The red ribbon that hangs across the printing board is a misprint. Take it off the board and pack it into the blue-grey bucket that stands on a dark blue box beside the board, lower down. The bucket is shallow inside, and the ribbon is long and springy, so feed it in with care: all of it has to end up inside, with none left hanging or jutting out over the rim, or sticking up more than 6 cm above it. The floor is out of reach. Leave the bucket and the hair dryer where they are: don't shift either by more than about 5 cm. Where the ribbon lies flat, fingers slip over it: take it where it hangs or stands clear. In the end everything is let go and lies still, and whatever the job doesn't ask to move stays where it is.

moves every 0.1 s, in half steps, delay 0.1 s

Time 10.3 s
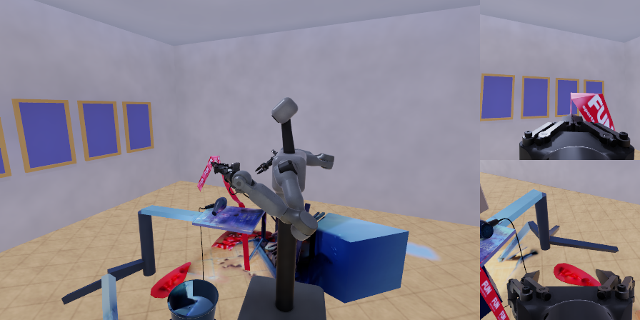C512 R534634771419558491489499599090e671600726 L460564597438480576577498563002e572629516

L524368538506502509499
L529364539506502509499
L534364544506502509499e441416462
L533366542506500509499e445402465
L533370542504500509499
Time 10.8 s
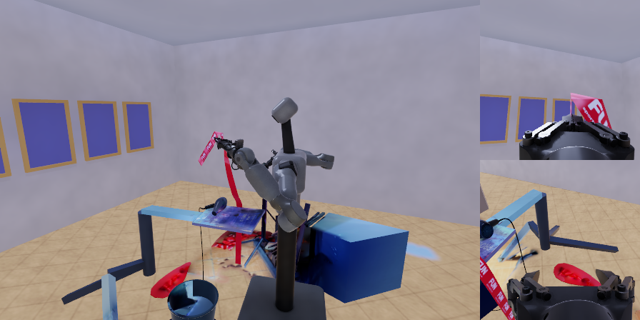C512 R534634771419558491489499599090e671600726 L466530607440471574578498563003e556611508

L535366542504500509499
L535364538506500507499
L535364538506500509499
L533362538508500509499
L533364538508500507499
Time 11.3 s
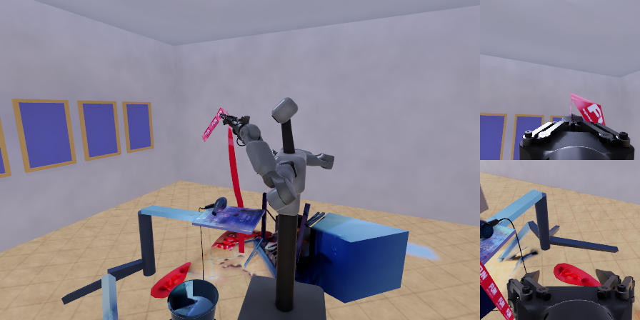C512 R534634771419558491489499599090e671600726 L474497617442463572578499563003e544584505

L534364536506500507499
L534362536508500509499
L532360534508500509499
L532364536508500507499
L531362532510500508499
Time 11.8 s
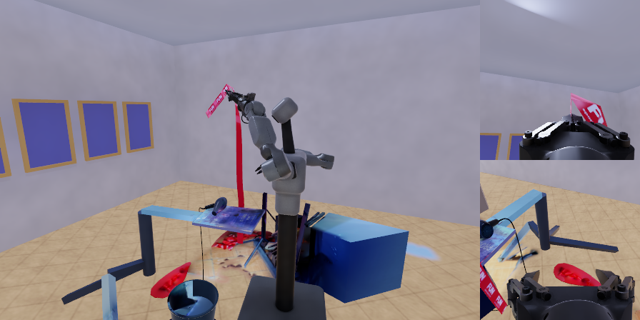C512 R534634771419558491489499599090e671600726 L481463627444456570578500563003e539554511

L531364532510500508499
L527368531509500506499
L529368529510500508499
L526372525510500508499
L523376522509502506499
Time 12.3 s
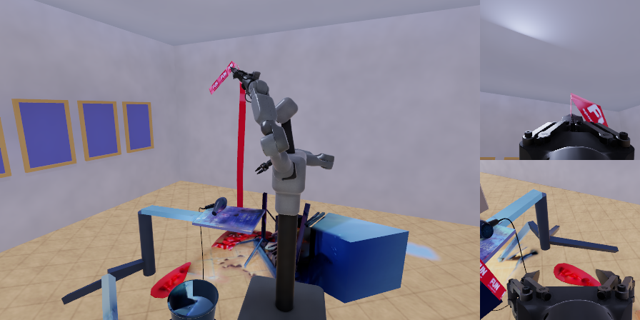C512 R534634771419558491489499599090e671600726 L488431636447447566578500563003e539531523

L520384518509502506499
L517390515509500506499
L515400511508500507499
L512406508508500507499
L506414501507500505499
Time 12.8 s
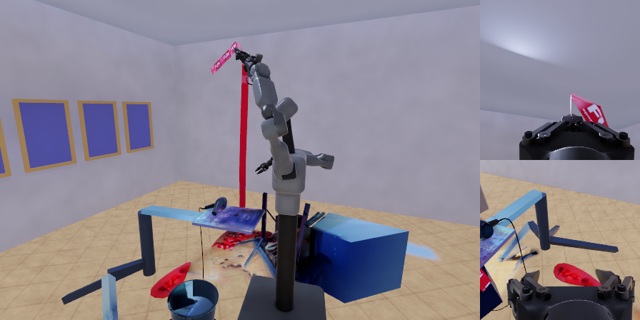C512 R534634771419558491489499599090e671600726 L492404640450439562578500563003e540516537

L505420503
L502424500504500501499
L502424498507500503499
L502430498505502503499
L500432498505502503499
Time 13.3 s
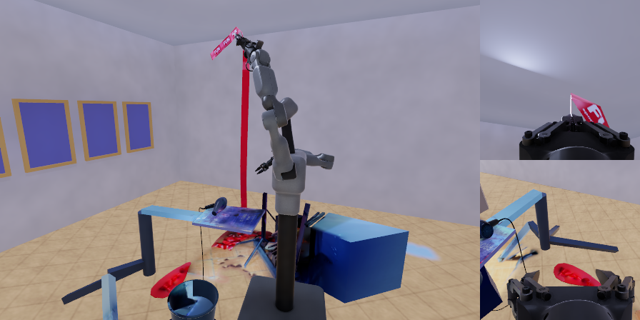C512 R534634771419558491489499599090e671600726 L493386642452436560578501562003e541508550

L497442495
L499454496
L499470496
L499480496
L498492500
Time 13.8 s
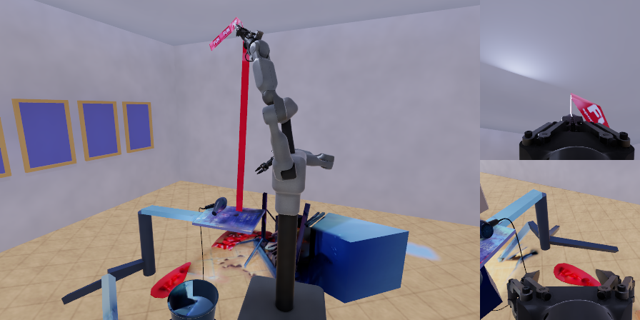C512 R534634771419558491489499599090e671600726 L493375640453435559578500562003e542503559

hold
L499502504
L499502504
L499502504
L499502504
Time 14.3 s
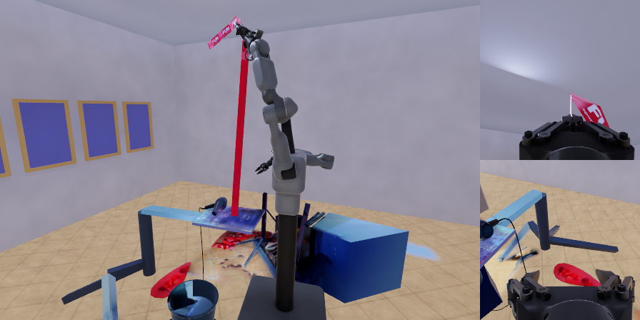C512 R534634771419558491489499599090e671600726 L493375640453435559578500562003e543503560

hold
hold
hold
hold
hold
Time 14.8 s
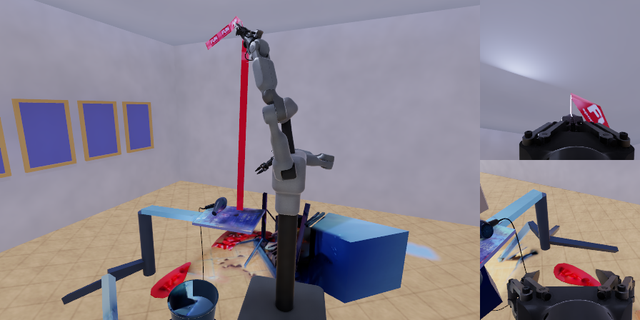C512 R534634771419558491489499599090e671600726 L493375641453435559578500562003e543503560

hold
hold
hold
hold
hold
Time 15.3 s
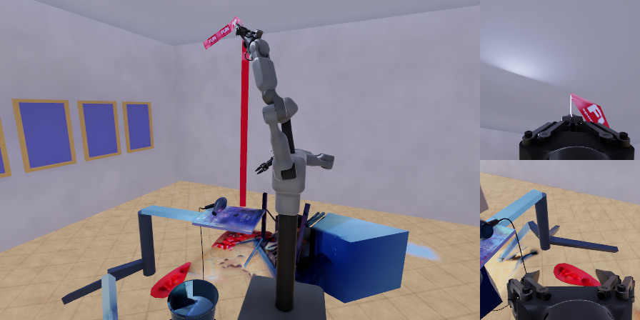C512 R534634771419558491489499599090e671600726 L493375641453435559578500562003e543503560

hold
hold
hold
hold
hold
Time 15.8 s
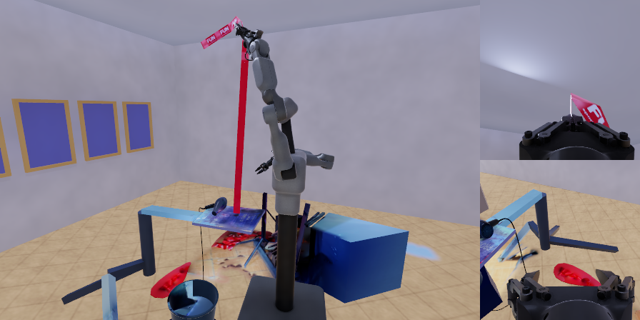C512 R534634771419558491489499599090e671600726 L493375641453435559578500562003e543503560

hold
hold
hold
hold
hold
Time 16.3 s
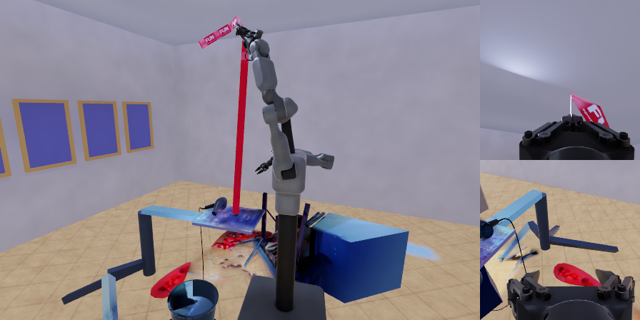C512 R534634771419558491489499599090e671600726 L493375641453435559578500562003e543503560

hold
hold
hold
hold
hold
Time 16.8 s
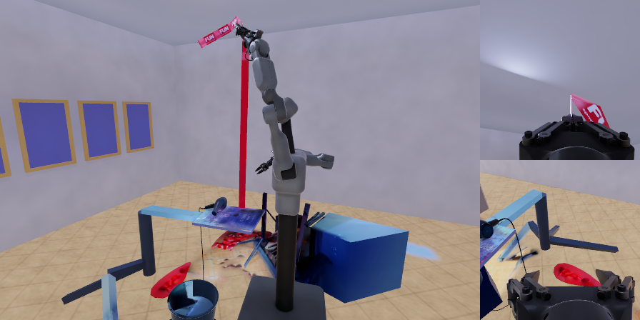C512 R534634771419558491489499599090e671600726 L493375641453435559578500562003e543503560

hold
hold
hold
hold
hold
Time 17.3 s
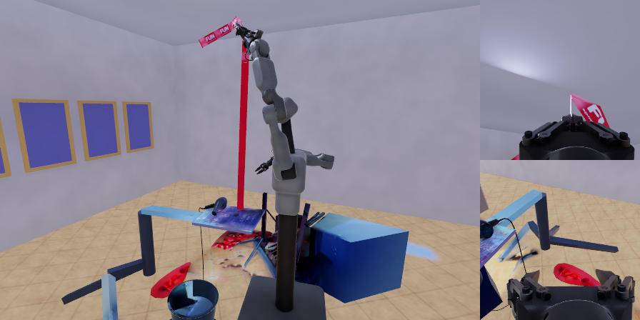C512 R534634771419558491489499599090e671600726 L493375641453435559578500562003e542503560

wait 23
L499500494
L496500489
L489500476
L482500465
L475498450
L471498443502498500499
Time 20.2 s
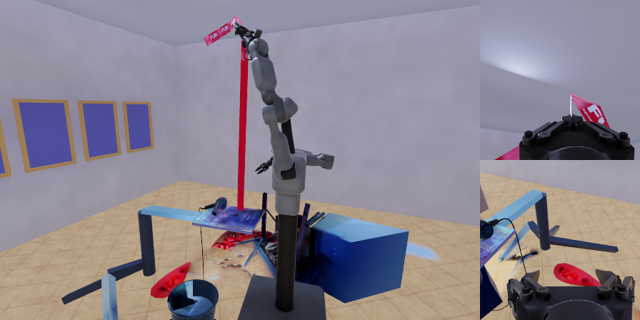C512 R534634771419558491489499599090e671600726 L490375636453435560579501562003e542504558

L466498426
L460500419
L453498406
L448498401502496500499e501506485
L438498399e497502497
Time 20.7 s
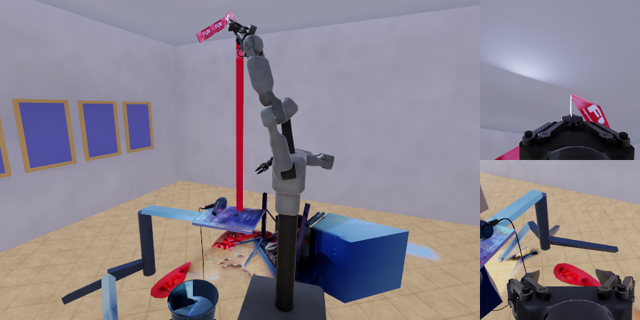C512 R534634771419558491489499599090e671600726 L481375617453435560578501562003e539506554

L430500400
L420516403502496498499
L415534408499496496499
L415564408497498495499
L414586406496498493499
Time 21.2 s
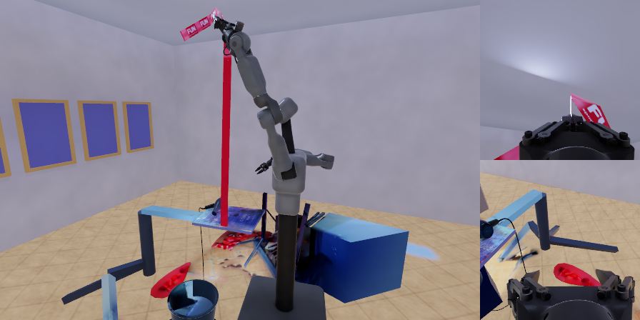C512 R534634771419558491489499599090e671600726 L463382595451437560577501563003e536510550

L415610410492498490499
L420624423488498490499
L424632430488498490499
L424634432490498490499
L431632447488500490499e506554443
